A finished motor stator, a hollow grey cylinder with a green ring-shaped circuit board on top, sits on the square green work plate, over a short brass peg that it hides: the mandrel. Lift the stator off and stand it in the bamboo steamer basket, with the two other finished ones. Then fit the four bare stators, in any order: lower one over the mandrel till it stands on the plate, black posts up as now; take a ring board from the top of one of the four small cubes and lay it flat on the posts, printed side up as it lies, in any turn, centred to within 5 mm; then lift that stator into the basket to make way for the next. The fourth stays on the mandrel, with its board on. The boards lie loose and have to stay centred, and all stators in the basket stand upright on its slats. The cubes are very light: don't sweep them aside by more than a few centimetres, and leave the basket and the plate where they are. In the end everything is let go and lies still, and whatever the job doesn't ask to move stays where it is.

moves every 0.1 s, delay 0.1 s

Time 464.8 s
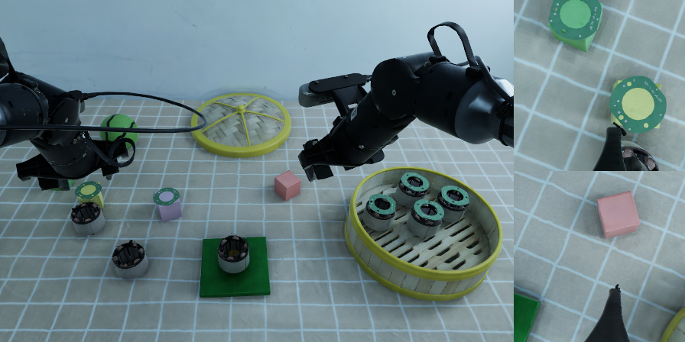C542 R526599364481588543591499541059 L431608367482587546593500537057

R501498501 L494503500
R502498501 L494503500
R502498501 L494503500
R501498501 L495503500
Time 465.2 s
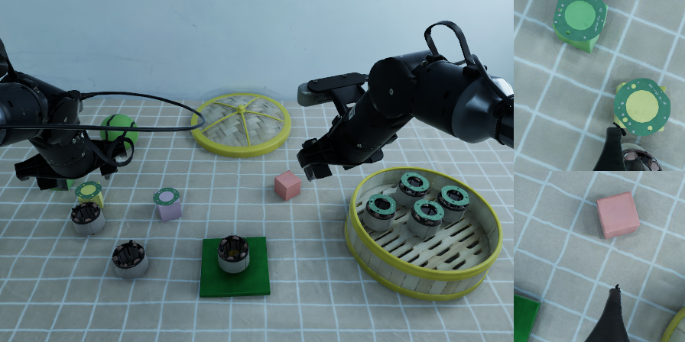C542 R526599364482588544591498541059 L431608367482587546593500537057

L496502500
L497502500
hold
hold
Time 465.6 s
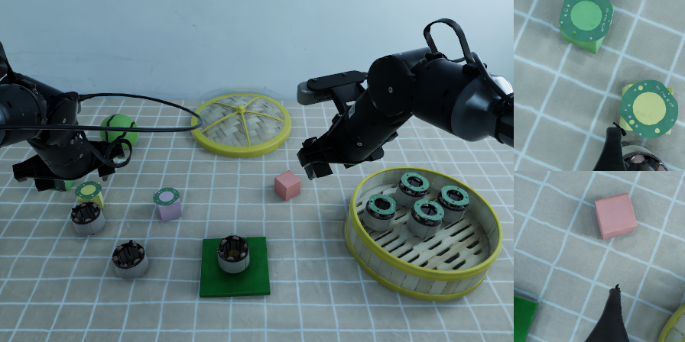C542 R526599365482588544591498541059 L430608367481587545593501537057

hold
hold
L498506504
L497512509
L497511508
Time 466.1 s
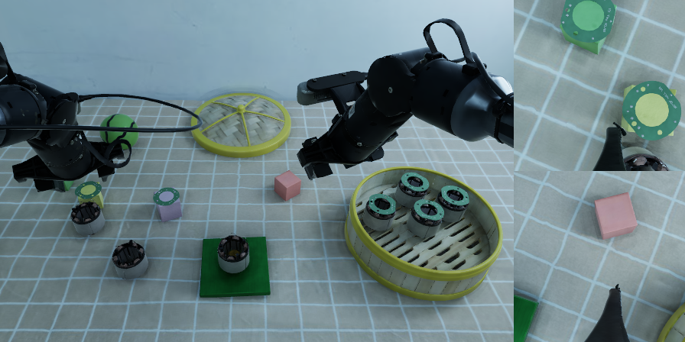C542 R526599365482588544591498541059 L429610368481588544593501538057

L498511509
L498510509
L498509509
L499508508
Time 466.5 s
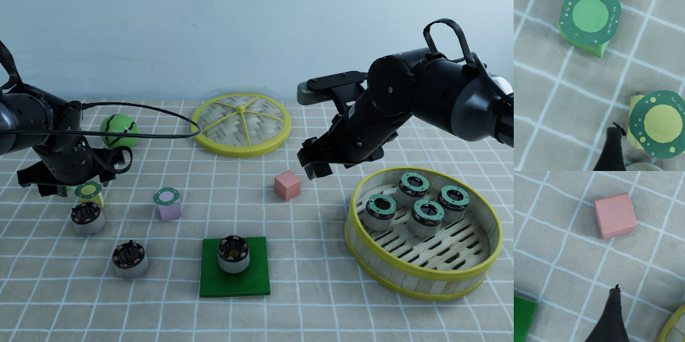C542 R526599365482588544591498541059 L428615370481588544593502538057

L499506508
L499506508
L499506507
L499506507
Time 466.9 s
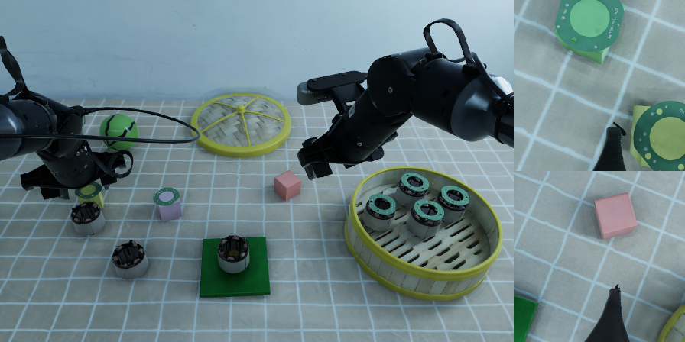C542 R526599365482588544591498541059 L427618371481588544593502537057

L500503506
L501500505
L501498503
L501498503
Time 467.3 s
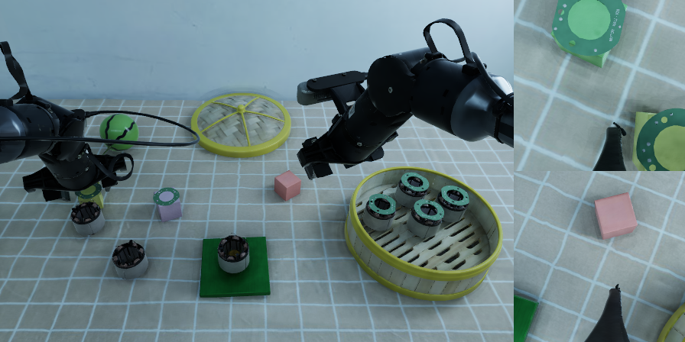C542 R526599365482588544591498541059 L427619372481588544593502537057

L501498503
L501498502
hold
hold
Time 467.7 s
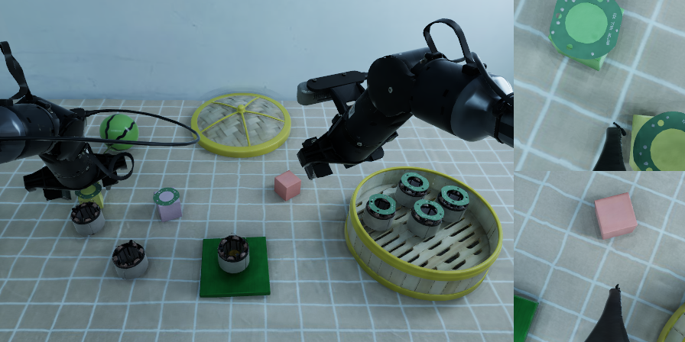C542 R526599365482588544591498541059 L427619373481587545593501537057

hold
L500499500500500501477
L500500500500500501477
L500500500499500500488
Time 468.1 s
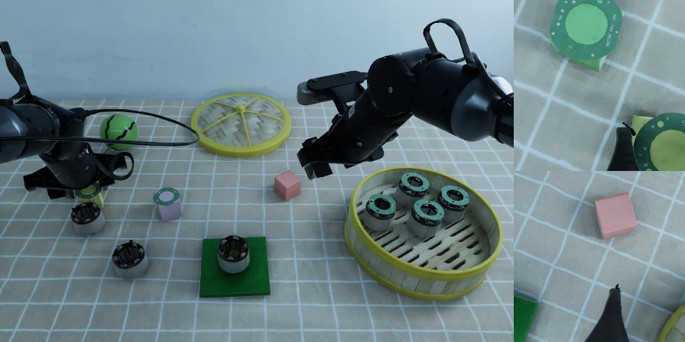C542 R526599365482588544591498541059 L427618373480587545593501538042

L500500500499500500494
L500501499499500500494
L501502498499500500494
L501493497498500500504
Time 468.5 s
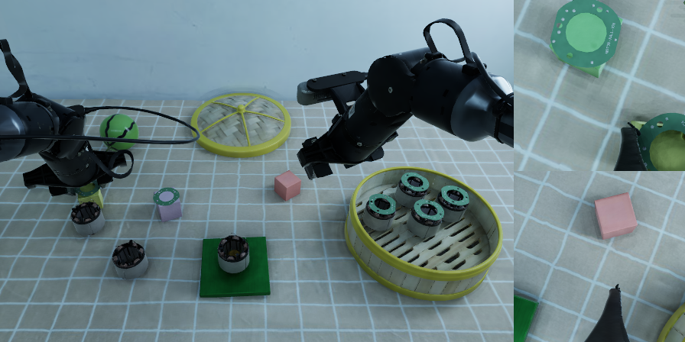C542 R526599365482588544591498541059 L427618374480587545593501538042

L501482497
L512474490499505500500
L523469484501510500500
L533474479501515500500
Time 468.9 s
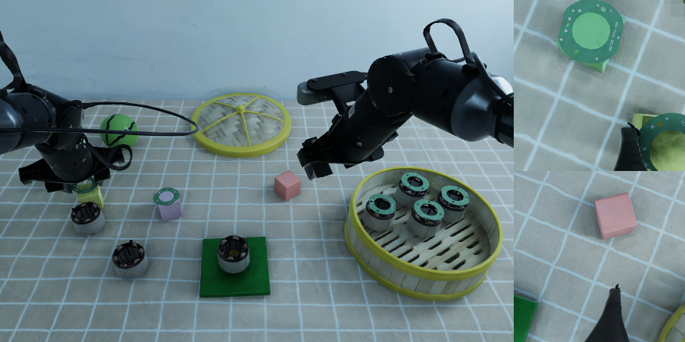C542 R526599365482588544591498541059 L430610371482587546594502533042

L538485475500517500500
L539494472499518500500
L539497473500518499500
L540496475501518499500
